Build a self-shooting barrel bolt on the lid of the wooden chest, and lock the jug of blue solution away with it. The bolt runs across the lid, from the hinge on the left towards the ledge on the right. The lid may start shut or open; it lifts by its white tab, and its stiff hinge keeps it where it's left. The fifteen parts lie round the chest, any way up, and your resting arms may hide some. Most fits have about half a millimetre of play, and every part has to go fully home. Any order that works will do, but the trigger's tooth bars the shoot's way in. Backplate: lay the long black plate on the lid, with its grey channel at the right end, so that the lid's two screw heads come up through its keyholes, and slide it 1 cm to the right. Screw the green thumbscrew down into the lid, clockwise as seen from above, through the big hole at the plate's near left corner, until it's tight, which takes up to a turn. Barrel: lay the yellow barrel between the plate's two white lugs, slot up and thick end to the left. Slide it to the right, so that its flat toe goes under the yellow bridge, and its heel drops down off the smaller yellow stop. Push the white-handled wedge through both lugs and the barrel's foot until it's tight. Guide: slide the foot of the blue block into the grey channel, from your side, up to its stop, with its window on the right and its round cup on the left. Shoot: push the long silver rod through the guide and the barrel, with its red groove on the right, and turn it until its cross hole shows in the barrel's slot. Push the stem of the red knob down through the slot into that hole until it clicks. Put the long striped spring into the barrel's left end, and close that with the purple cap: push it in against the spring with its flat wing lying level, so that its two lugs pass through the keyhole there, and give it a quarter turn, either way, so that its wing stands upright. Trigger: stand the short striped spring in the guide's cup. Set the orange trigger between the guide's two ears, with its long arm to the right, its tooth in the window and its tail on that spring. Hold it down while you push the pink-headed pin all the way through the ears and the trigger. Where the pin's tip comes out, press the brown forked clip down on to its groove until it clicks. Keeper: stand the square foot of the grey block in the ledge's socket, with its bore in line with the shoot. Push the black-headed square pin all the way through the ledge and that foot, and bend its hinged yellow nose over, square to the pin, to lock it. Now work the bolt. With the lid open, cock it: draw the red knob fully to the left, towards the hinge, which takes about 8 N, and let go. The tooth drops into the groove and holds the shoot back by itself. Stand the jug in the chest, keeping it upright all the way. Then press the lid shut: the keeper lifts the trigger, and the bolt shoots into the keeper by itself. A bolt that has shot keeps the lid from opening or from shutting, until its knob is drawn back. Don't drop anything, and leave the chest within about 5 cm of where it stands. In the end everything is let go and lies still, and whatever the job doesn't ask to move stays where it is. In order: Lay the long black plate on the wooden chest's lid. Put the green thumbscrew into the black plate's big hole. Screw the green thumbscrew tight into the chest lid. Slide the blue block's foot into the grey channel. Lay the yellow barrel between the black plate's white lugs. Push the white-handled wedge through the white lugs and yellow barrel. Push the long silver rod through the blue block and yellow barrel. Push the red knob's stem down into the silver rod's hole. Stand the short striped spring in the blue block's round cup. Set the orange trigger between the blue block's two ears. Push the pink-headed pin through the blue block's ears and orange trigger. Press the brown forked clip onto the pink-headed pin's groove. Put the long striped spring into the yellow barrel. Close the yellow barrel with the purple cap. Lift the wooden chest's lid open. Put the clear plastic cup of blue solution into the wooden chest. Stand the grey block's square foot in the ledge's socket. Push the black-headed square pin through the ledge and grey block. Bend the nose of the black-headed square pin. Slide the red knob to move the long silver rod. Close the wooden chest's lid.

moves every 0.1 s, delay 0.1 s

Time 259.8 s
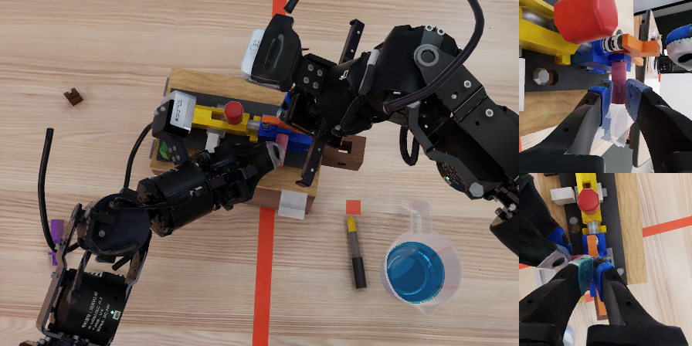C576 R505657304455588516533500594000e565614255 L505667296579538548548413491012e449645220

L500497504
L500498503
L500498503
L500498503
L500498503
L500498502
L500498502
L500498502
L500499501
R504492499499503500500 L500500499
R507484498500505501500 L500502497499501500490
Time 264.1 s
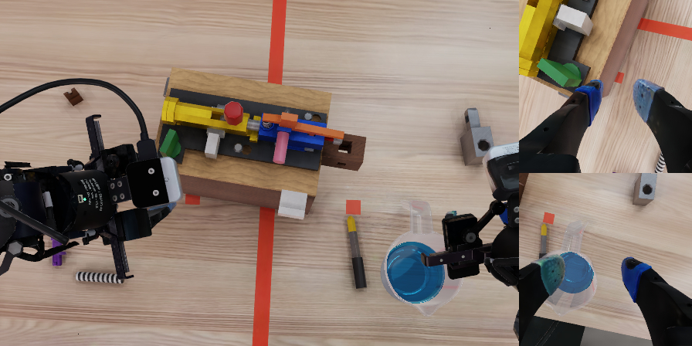C576 R557666279495588547599497516048e590598216 L473673287554579528517522404027e417625227

L480510496509511513500
Re499505497 L480510495509511513500e486480501
Re499505497 L478510497509510514505e486478504
R498505495 L476507501509511515505
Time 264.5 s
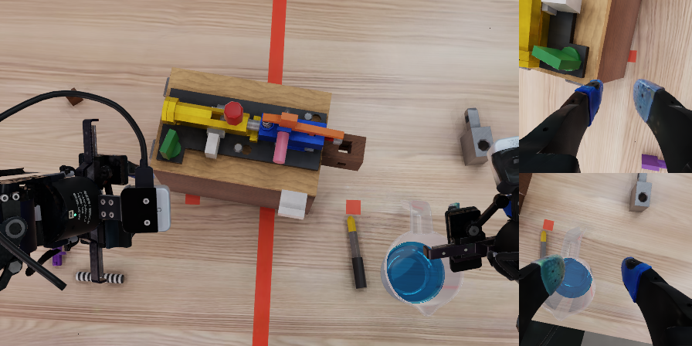C576 R557664281495587550599497515048e590598216 L467676287547582532496538407029e413620227

R499504495 L475506503509510516500
L476507502509509516500
L478508502508510515500e493485505
L479507502507510515500e494485506
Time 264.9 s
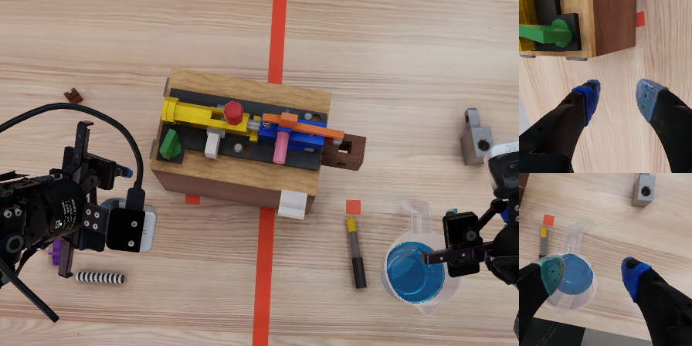C576 R557665279495588548599497515048e590599215 L461678288538585537474548416032e411615229

L477505507507509516505
L477505510508509516505
L479507510508509516505
L481508510507508516500
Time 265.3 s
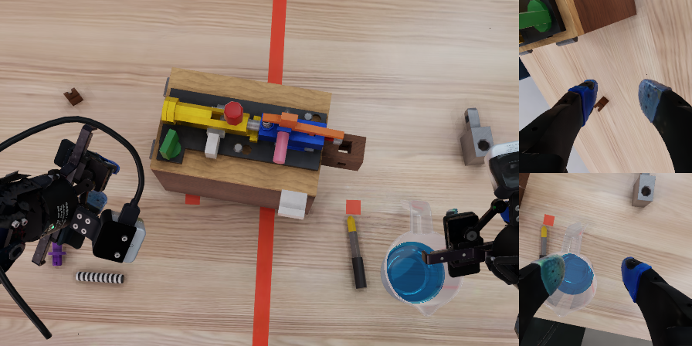C576 R557665279495588548599498515048e590599215 L453679292526587542452549427037e410613231

L482509513507507517500
L485510515506508516500
L486511518506508516500e506502516
L486512520506507517500e507503518
